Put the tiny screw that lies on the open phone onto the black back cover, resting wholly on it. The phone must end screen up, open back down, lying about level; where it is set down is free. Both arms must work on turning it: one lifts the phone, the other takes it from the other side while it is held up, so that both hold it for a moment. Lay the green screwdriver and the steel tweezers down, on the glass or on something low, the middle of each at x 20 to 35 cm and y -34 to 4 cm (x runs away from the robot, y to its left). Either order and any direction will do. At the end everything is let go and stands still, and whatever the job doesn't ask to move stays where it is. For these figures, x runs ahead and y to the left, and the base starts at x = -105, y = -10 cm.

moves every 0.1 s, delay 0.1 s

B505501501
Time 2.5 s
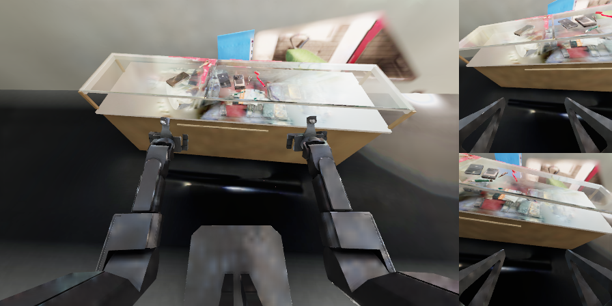C559 R576631352511552584599485496099e579607234 L434629351490551585599516502099e430607233

R501502498 L502500500 B510501500
R501502498 L502500500 B515502499
R500502498 B518502499
R500502499 B520503499
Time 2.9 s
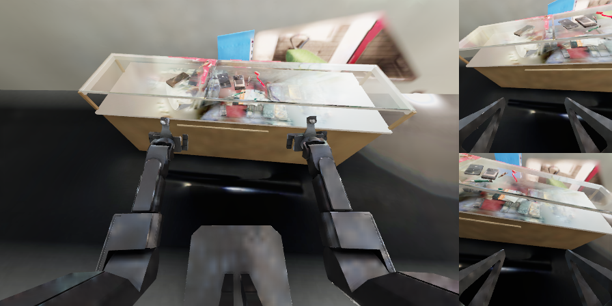C559 R576631352511552584599485496099e579607234 L434629352490551585599516502099e430607233

R500502499 B520503499
R500502499 B520503498
B520503498
B520503498
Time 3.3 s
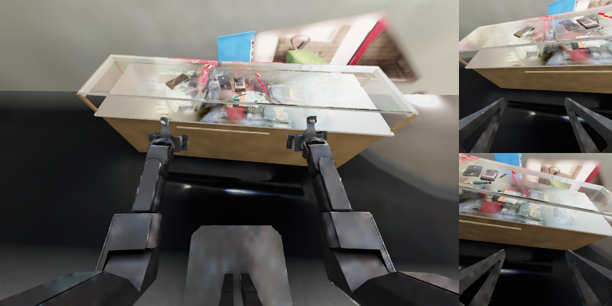C559 R575630348512552584599485496099e578607230 L434629348491551585599516501099e430607230

B520503499
B520503499
B520503499
B520503498
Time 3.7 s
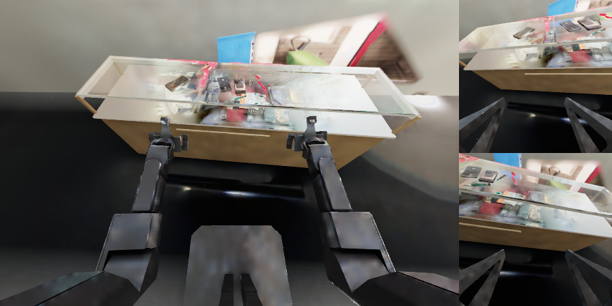C559 R577631352512552584599485496099e580608234 L435629352491551585599516501099e431607234

B520503498
B520503498
B520503498
B520503498
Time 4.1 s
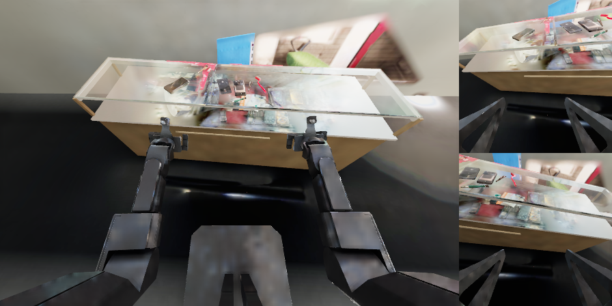C559 R583629353511552584599485496099e586606235 L442628353490551585599516502099e438606234

B520503498
B520503498
B520503499
B520503499
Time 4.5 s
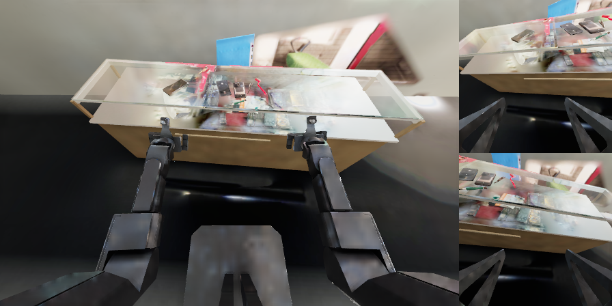C559 R574630353512552584599485496099e577607235 L433628353491551585599516501099e428606234

B520503498
B520503498
B520503498
B520503498
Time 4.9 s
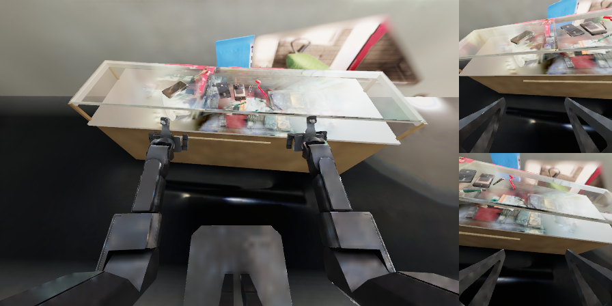C559 R582630351512552584599485495099e584607233 L440629352491551585599516501099e435607234

B520503498
B520503498
B520503499
B520503499
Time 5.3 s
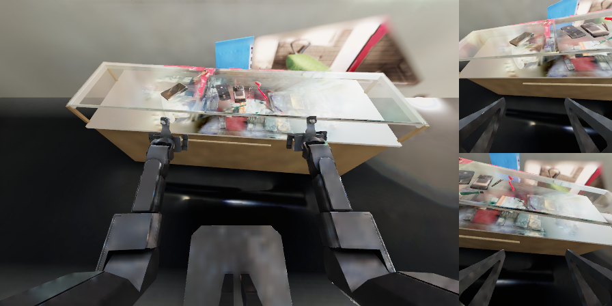C559 R572631352512552584599485496099e574608234 L430630352491551585599516501099e426608234

B520503498
B520503498
B520503498
B520503498
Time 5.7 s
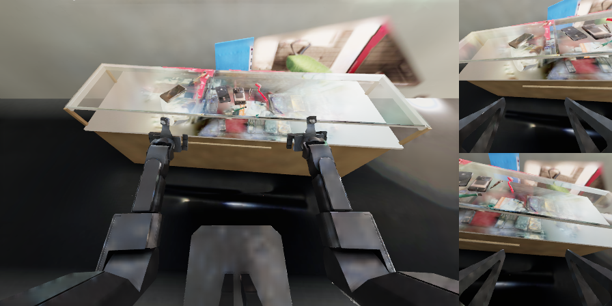C560 R576630351511552584599485496099e580607233 L435628351490551585599516502099e431606232

B520503498
B520503499
B520503499
B520503498
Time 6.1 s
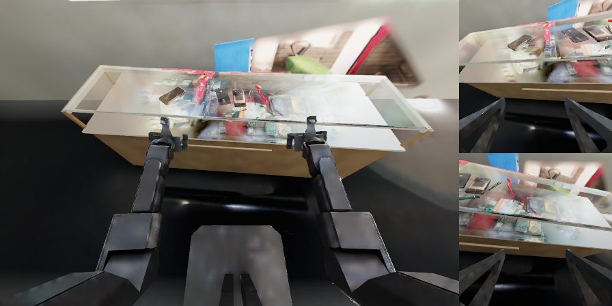C560 R580631351511552584599485496099e584608233 L439629350490551585599516502099e435607232

B521503498
B521503498
B521503498
B520503498
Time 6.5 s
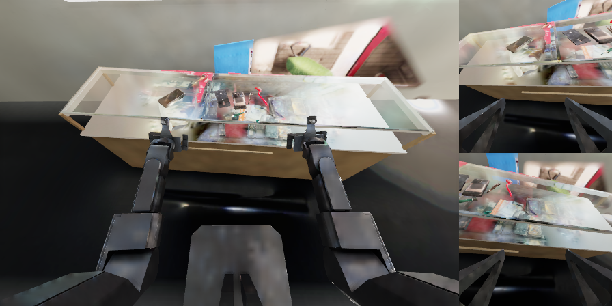C559 R572634352511552584599485496099e575611234 L430633352490551585599516502099e426611233

B520503498
B520503498
B520503498
B520503499
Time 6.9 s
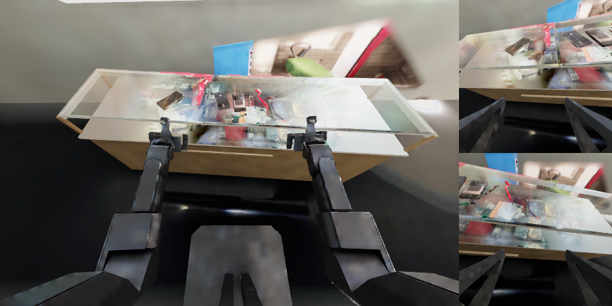C559 R577630352511552584599485497099e581607234 L435628351490551585599516502099e432606232

B520503499
B520503498
B520503498
B520503498
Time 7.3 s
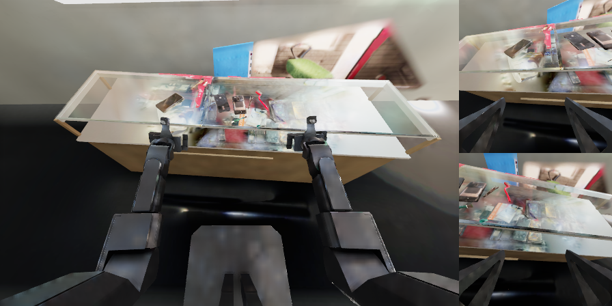C560 R581631345512552584599485495099e583608227 L439630346491551585599516501099e434608228

B520503498
B520503498
B520503498
B520503498
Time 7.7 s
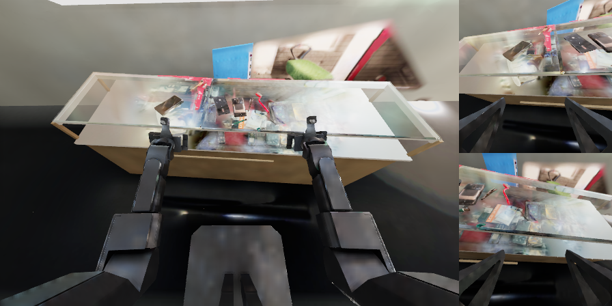C559 R577630351512552584599485496099e580607233 L436629351491551585599516501099e432607232

B520503499
B520503498
B520503498
B520503498
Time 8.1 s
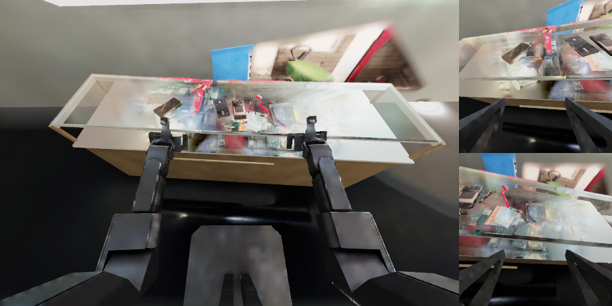C559 R577629347512552584599485496099e579606229 L435627347491551585599516501099e431605229

B520503498
B520503499
B520503499
B520503498
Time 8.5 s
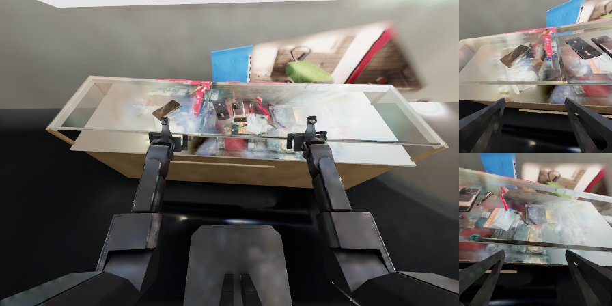C559 R575630352511552584599485496099e579607234 L434629352490551585599516502099e430607233

B520503498
B520503498
B520503498
B520503498
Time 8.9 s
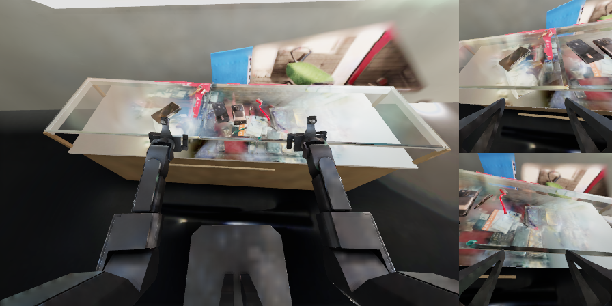C559 R576627354511552584599485496099e579604236 L435625354490551585599516502099e431604235

B520503498
B520503498
B520503499
B520503499
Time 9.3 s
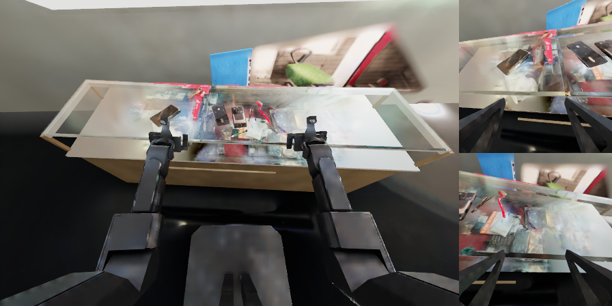C558 R580628351514552584599485493099e579605232 L438626355493551586599516499099e431604237

B520503498
B520503498
B520503498
B520503498
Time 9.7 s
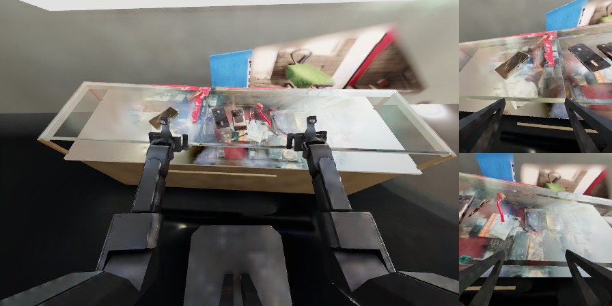C559 R579633352512552584599485496099e581609234 L437631353491551585599516501099e433609234

B520503498
B520503498
B520503499
B520503499
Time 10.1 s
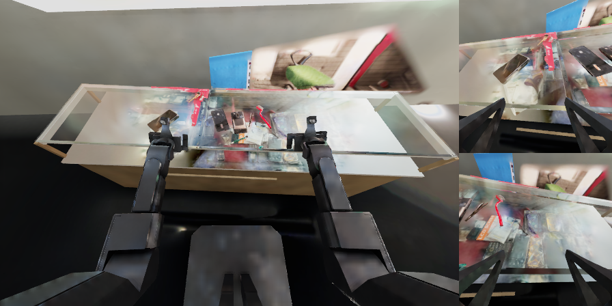C559 R578629353512552584599485495099e580606235 L436628354491551585599516501099e431606235

B520503498
B520503498
B520503498
B520503498
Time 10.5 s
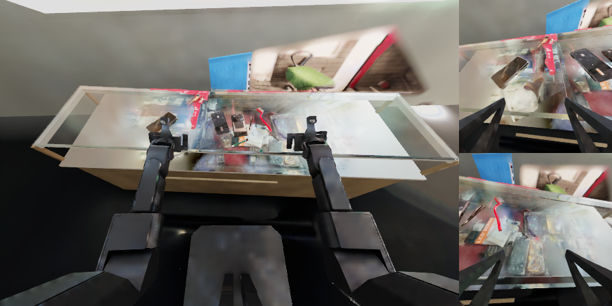C559 R577629352511552584599485496099e581606234 L436628351490551585599516502099e432606233

B520503498
B520503498
B520503499
B520503499
